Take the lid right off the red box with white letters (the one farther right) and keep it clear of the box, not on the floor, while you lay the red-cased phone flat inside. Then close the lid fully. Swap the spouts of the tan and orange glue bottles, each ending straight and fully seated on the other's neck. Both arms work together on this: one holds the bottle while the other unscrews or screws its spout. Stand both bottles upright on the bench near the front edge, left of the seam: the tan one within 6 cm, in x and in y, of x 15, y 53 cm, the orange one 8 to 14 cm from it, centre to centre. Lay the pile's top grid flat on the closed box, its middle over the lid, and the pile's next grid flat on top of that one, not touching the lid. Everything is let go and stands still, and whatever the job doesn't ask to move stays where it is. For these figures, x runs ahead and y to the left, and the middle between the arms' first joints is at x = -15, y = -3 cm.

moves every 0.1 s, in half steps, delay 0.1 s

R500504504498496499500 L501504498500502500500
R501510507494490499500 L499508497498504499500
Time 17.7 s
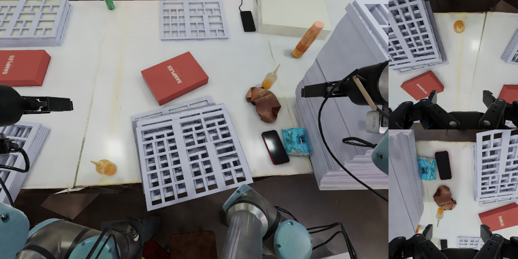C567 R584594325498587549400502491088 L417596310499588548400502494088

R504524520486476498500 L500520491496508500500
R508534530477462496500 L499530488491514500500
R510550544468446492500 L499544482488520501494
R513560554463434490500 L498556479487524500494
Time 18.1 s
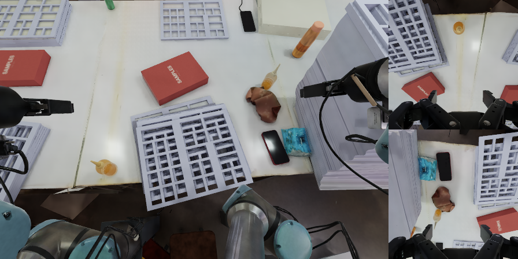C567 R585597327494590544402502482088 L417598310500589546400502497088

R515568559458426485500 L498564475484526501490
R517574565458420481500 L499568473484528501490
R518576567458418476500 L499570473481530502493
R518578567460416473500 L499570473481530502493
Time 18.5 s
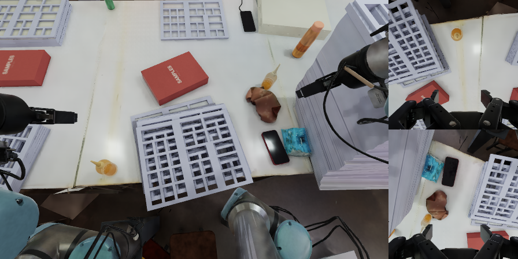C567 R587606334490597523413502450088 L417606306505592540400501509078

R518578567461416469500 L497570472481530502494
R519578568463416465500 L498570471483530503494
R518576570467416463500 L498570471483530503493
R520576571470416460500 L498572471482530505493
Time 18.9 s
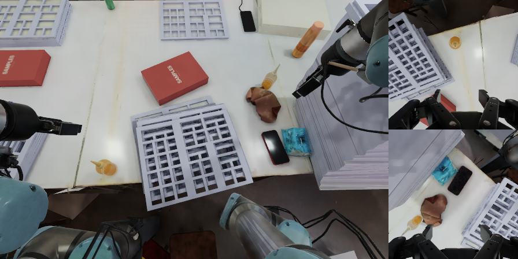C567 R589614341496600507433502426088 L417613304508594533402501520074

R521574574475416458500 L498572471482530505493
R521574574479416455500 L497572472482530505493
R521574574481418454500 L497570472484530506493
R520574575487418452500 L497570472483530508493
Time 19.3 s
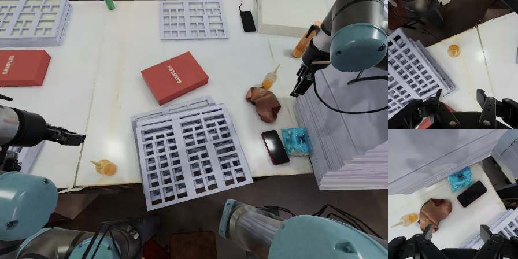C567 R592624351516599497467502406088 L416622300510597524406501534066

R521578574489418451500 L498570471483530508493
R520576575494418451500 L498570471483530508494
R520576575499416449500 L498572471485530509493
R519576575503416451500 L498572471485532509494
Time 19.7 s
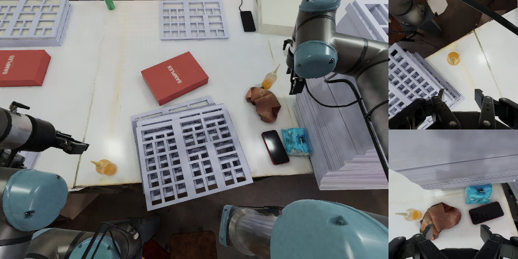C567 R595633360536593502501502400088 L416631296509598516411501545059

R519574575507416451500 L497572472484532510493
R517574574512418450500 L497570472484532510493
R517574574515418452500 L497570472484530510493
R517574574519418454500 L497570472486530511493
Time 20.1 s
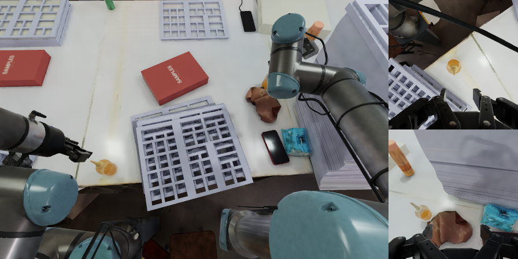C567 R597643370550584521537502407088 L416639293507599509417500556053

R518572572524418456500 L497570472486530511493
R516572571528418458500 L497570472486530511494
R516572571534418460500 L498562475489528510494
R516570571535418463500 L498554479490524508495
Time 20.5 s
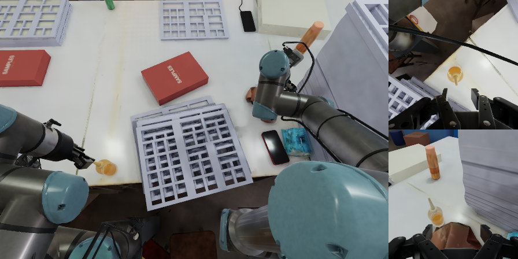C567 R599652379552571547566501425088 L415647290503600503425500566046

R514570570537420467500 L499538484492516507500
R513572568538422469500 L500524491496510505500
R513578563535434476500 L500514496498506504500
R512584556529444480500 L499508497
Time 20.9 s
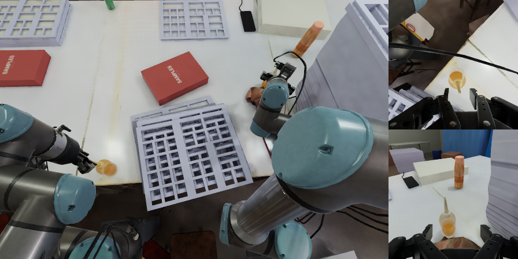C567 R601661388540556573587501451088 L415652288500600500429500571044

R511590547521462488500 L500504500
R510596540512476492500
R510584531507486494500
R508570526503494497500
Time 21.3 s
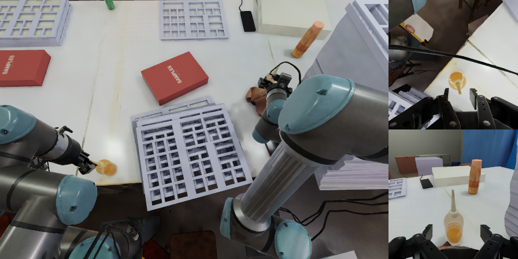C567 R603672394530548582594500465088 L415652288500600500430500571044

R506546516
R504528511
R502514505
R501506503
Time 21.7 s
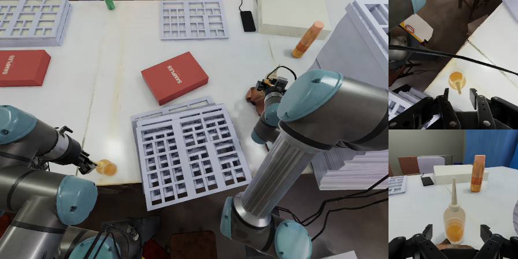C567 R603677395530547583594500466088 L415652288500600500430500571044

hold
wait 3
R502506510 L500512500
R505510518 L499524502
R510522535 L499548502
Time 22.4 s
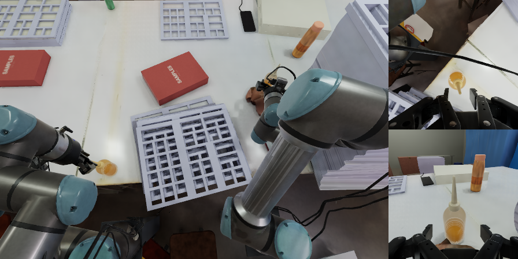C567 R604678396530547583594500466088 L415653288500600500430499571044

R515530549 L499568502
R518538561 L499580502
R522542567 L498588499
R521540565 L498580499
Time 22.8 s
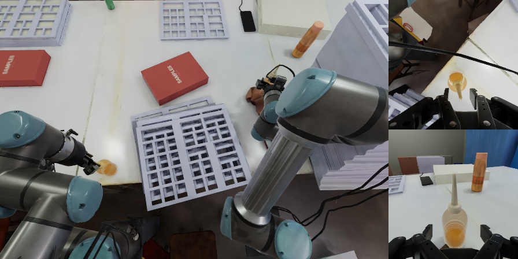C567 R606682402530547583594500466088 L415660288500600500430500571044

R521536560 L498570499
R516528547 L498554499
R512522536 L498540499
R507516523 L499526497
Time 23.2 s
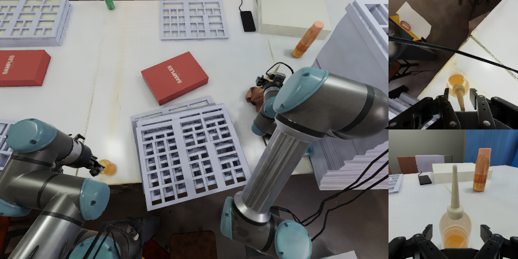C567 R608685409530547583594500466088 L415668288500600500430500571044

R504510515 L501516498
R501506507500500500460 L501510498498500499460
R500504504500500500460 L500506500498500499460
R499502502500500500460 L500504500498500499460
